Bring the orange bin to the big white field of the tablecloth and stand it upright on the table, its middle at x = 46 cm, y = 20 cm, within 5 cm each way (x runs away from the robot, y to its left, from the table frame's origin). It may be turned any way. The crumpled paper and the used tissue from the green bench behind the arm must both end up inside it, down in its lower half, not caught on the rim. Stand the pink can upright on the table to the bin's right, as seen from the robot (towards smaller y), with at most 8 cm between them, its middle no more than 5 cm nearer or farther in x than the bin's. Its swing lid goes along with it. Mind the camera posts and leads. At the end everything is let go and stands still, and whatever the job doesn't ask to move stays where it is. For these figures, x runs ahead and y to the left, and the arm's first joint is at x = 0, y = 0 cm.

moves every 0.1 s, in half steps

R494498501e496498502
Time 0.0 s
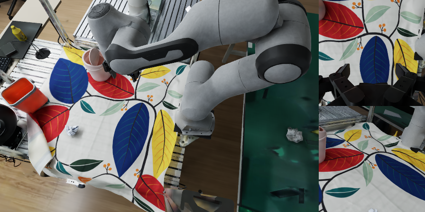C566 R460671358504600498597496475085e571583328

R482492504499502502500e485492506
R460484507500504503500e468484513
R430476513499508504500e443474523
R401472519499512504500e412464535
R369472525499516504500e378454547
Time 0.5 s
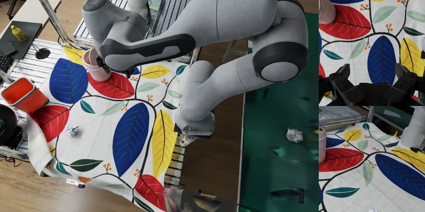C566 R454666359499600500596501473085e569583329

R341478529499520502500e348452554
R317484536499522502500e322456560
R297494542500524503500e300466558
R281506547503526502500e284480554
R267518549505528504500e274498547
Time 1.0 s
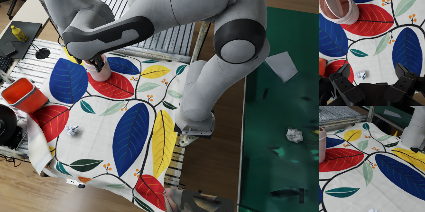C566 R424659365491600500591509460085e545576337

R260532549509528504500e267520536
R252546546512528507500e265542528
R251560540514526508500e268564517
R256572531517524510500e274586507
R262584523520524510500e284604492
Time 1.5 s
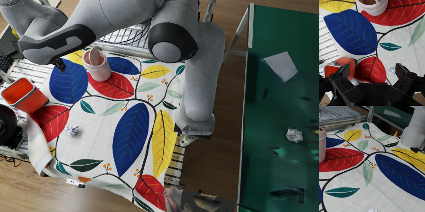C566 R382665372483598507582518445085e508581342

R272592513523522512500e299622483
R284600499523518512500e315636478
R298604487524514515500e334646472
R315606478523512517500e355652467
R335604467523508517500e375654464
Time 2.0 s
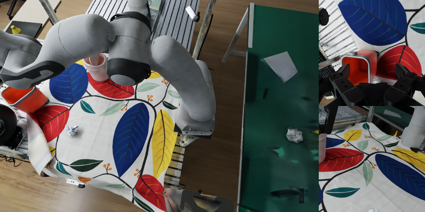C566 R343685368475595519572532439085e476604338

R355598460523506517500e395650464
R375590454521504515500e415642467
R393580456519502514500e433632470
R414568461515502514500e446616475
R433554473514500511500e461594481
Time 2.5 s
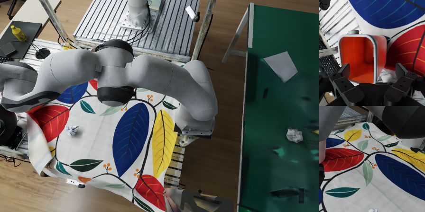C566 R326700359468591526569541440085e463623333

R452536484511500508500e472570487
R468520496510502507500e483548493
R479508505508502506500
R484504508508502503500
R488504509506502502500
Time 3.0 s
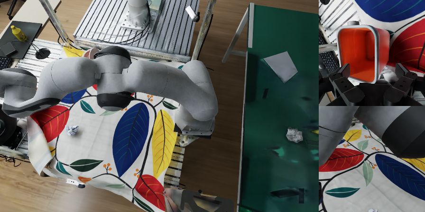C566 R321703356465589528568545442085e460630332

R490506507506502502500
R492510507507502500500
R494512505507502500500
R496510502
R497506500
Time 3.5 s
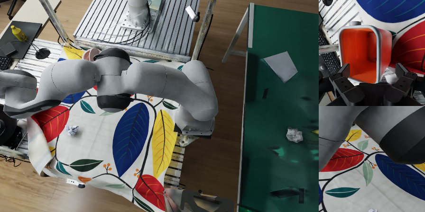C566 R320704357464588530567547442085e460632331

hold
R502496501
R503494502
R503496502
R504498501
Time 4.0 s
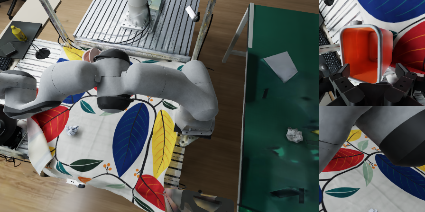C566 R319704357464588531567548443085e459633331

R506500499
R503500500
R503498500
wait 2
R506514499495500496465
R508528499492500494465
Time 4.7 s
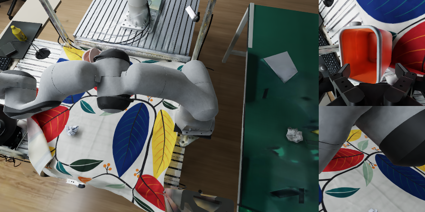C566 R320705357465588531567547443076e459633331

R504546501490500493466
R499560502489498494482
R492572504492498497500
R484574505493498500500
R482556501493496502500
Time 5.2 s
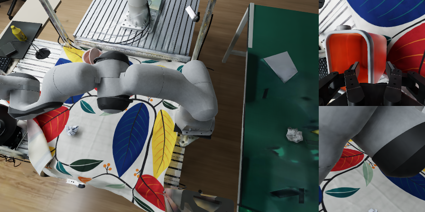C566 R322714359470590531569543441050e458636332

R491540488487496498500
R499524477482498494500
R507514473482498491500
R504508478483496493500
R503508480485494494500
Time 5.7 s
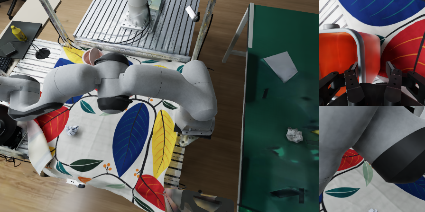C566 R324718357474592528569538439050e457639333

R504510481485494494500
R507512480485494494500
R508512479483494493500
R511514478483494493500
R511512478483494493500
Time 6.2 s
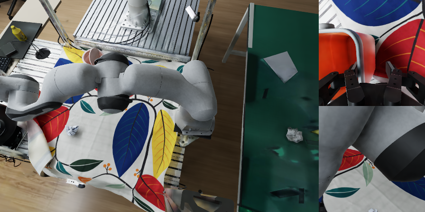C566 R326719354478595524571532437050e457639333

R506508482485494496500
R502506484487494498500
R500504487488494499500
R500504487488492499500
R500504487488492499500
R500504487488494499500
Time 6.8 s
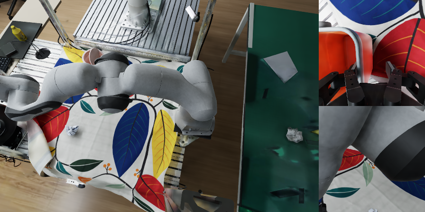C566 R326720353479595521572530437050e457639334

R499502492491494498500
R499498494494496498500
R500498497
hold
hold
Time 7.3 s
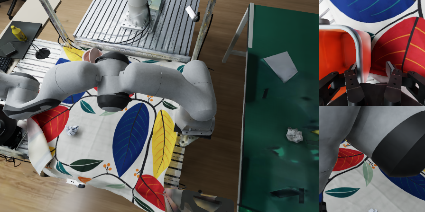C566 R327720352480596518573527437050e457639335

hold
hold
hold
R499502502502500501460
R499502502502500501460
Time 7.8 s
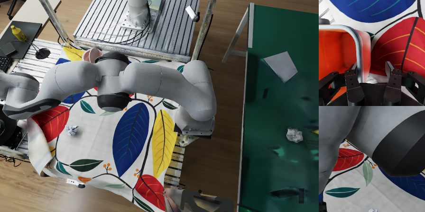C566 R327719352480596517573527437041e457639335

R499500502502500501460
R499500502502500501467
R499500502502500501482
R499500502502500501492
R499500502502500501492
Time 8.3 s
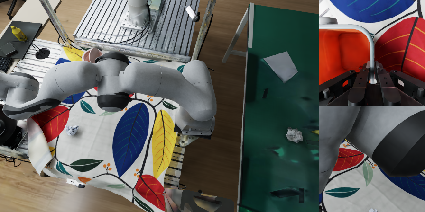C566 R327719352480596517573527437008e458638335

R499498502502500501492
R510470500
R523442499500500500492
R547424497496498495492
R570412497494494491492
R592418493490492483492
R610430489485490479492
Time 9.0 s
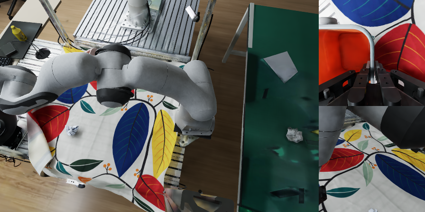C566 R331708353481597515575524439008e461628335

R620444482485490476492
R623452479484488478492
R623460474484488478492
R623462472483486480492
R623464469485486484492
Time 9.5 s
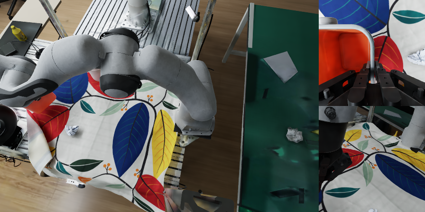C566 R348701351492599508582511444008e469612335

R622464466486486485492
R624468460488488486492
R624472457490488487492
R625476453490488490492
R623480452493486492492
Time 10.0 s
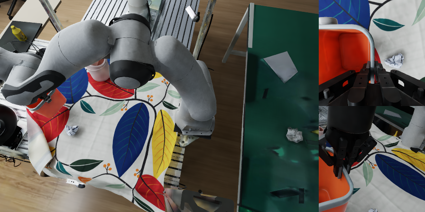C566 R365698345499600502586502449008e480599335

R621484448495486496492
R616486444496486499492
R616488444497486500492
R615488446500486500492
R614490447502486501492
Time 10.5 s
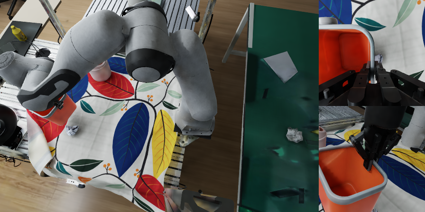C566 R379697337501600499589499455008e490590334

R613490452502486501492
R612490453503484502492
R612488456503484502492
R612488456505484504492
R612488456505484504492
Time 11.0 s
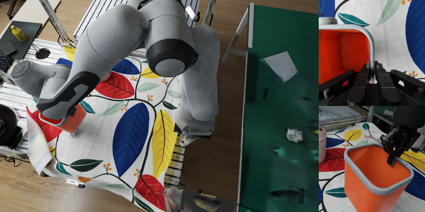C566 R397697326501600498593498462008e504583333

R611488458505484504492
R611490458505484504492
R611490458505486504492
R610490459505486504492
R607496460505486504492
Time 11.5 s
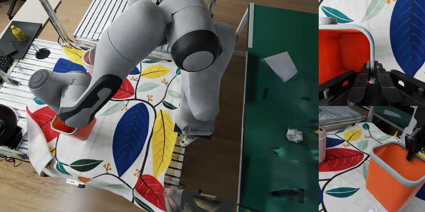C566 R413697317502600498595498470008e516578334

R606504461505486504492
R594526467505488504492
R583546472506490505492
R561562485505494504492
R542566494505498504492
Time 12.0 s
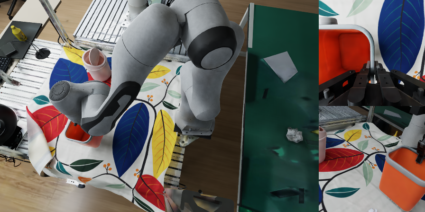C566 R426703311501600498597498477008e522577334

R528560499506500502492
R516544499
R510540497
R505536496
R506534495
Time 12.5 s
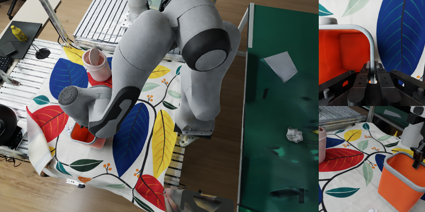C566 R428710312501600498597499477008e519577333

R508534496
R509532494
R509530494
R509528494
R509526494
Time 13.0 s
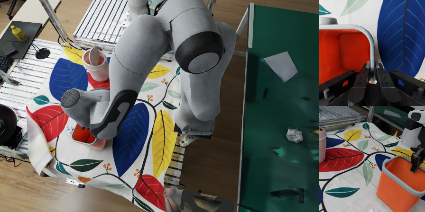C566 R427715312501600498597499477008e516578332

R511520496
R511516496
R511510496
R511508496
R511508496
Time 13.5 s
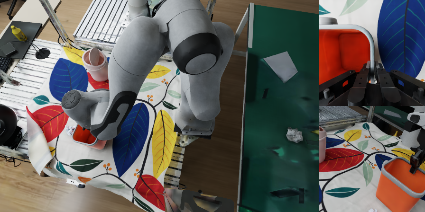C566 R427716312501600498597499477008e515579332

R511508496
R509506494
R508504496
R504502498
hold
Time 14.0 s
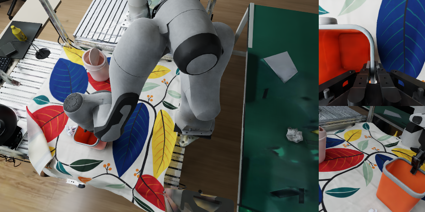C566 R428717311500600500597500477008e515579331

hold
hold
R502498501500500500540
R502496501500500500540
R502494501500500500540
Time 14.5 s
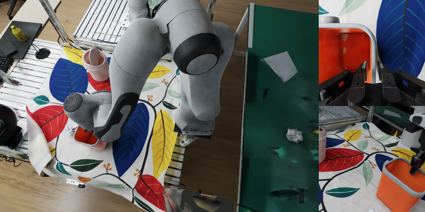C566 R428717311500600500597500477026e515579331

R502494501500500500540
R502468501500500500540
R502442501500500500540
R484416505500492500528
R466398509500482500515
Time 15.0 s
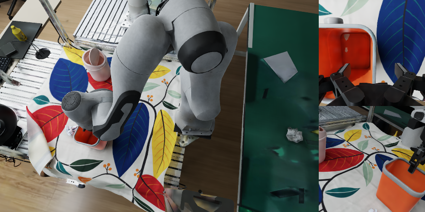C566 R428712311500600500598501478084e517578332

R439416515498470499500
R422446522498460499500
R410476528500456497500
R403498530499454494500
R396510530500454493500
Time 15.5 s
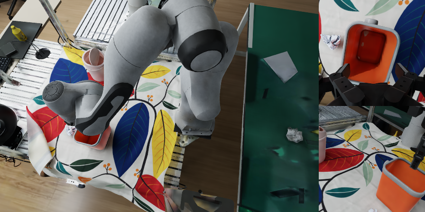C566 R415702314497600500600503502085e516578333

R391516526500454493500
R389516525500452493500
R391512523500452493500
R391510523499452492500
R391506523498454493500
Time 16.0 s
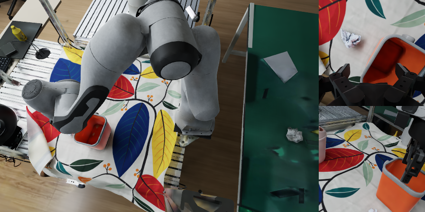C566 R400704317498600502596502528085e503583331

R391512523498454493500
R392516522496454495500
R403536517495458494500
R410552513495462494500
R431566509495472494500
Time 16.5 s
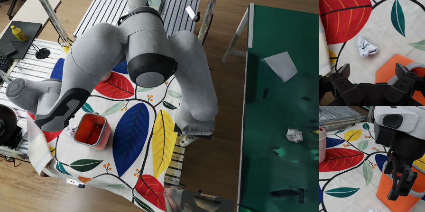C566 R382709322498600503585500553085e489591330

R449568505495480494500
R463562500494486495500
R470538497494490498500
R474528498493492500500
R477520501493494500500
